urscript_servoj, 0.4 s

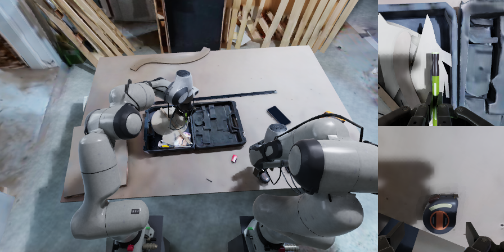R joints -24 -5 16 -167 -12 151 -27, 280 -358 57, -20 -9 -98, 50 -87 -2, 88. L joints 9 45 -35 -93 28 126 -41, 638 67 85, -3 -2 -100, 8 -100 2, 10. Camera -127 21 1122, 56 2 -83, 1 -100 -2
servoj([-0.4152, -0.0825, 0.2774, -2.9112, -0.2017, 2.6277, -0.4765]) # right
rq_move(1) # right
servoj([0.1510, 0.7841, -0.6096, -1.6202, 0.4887, 2.2055, -0.7082]) # left
rq_move(227) # left

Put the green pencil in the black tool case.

servoj([-0.4283, -0.0916, 0.2718, -2.9355, -0.2289, 2.6584, -0.4404]) # right
rq_move(0) # right
servoj([0.1169, 0.8365, -0.5734, -1.5681, 0.5300, 2.2174, -0.7304]) # left
rq_move(254) # left
